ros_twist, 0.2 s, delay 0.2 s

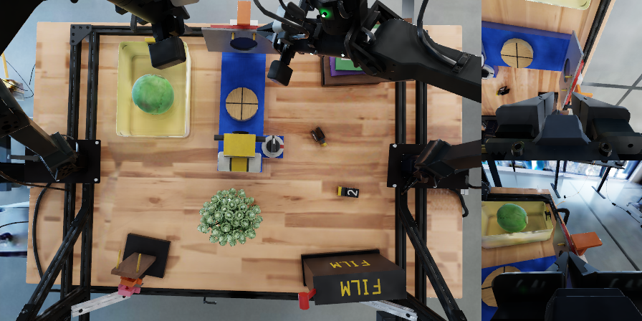R 264 -36 216, 36 77 -53, 93 -30 19, 0. L 245 107 278, 15 -36 -92, 98 18 9, 19. Camera -14 -5 737, 3 2 -100, 2 -100 -2

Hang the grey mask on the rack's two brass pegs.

right_twist: {linear: {x: 0.000, y: 0.000, z: 0.000}, angular: {x: 0.00, y: 0.00, z: 0.00}}
right_gripper: {position: 0.000}
left_twist: {linear: {x: 0.030, y: 0.000, z: -0.048}, angular: {x: 0.07, y: 0.03, z: -0.07}}
left_gripper: {position: 0.018}
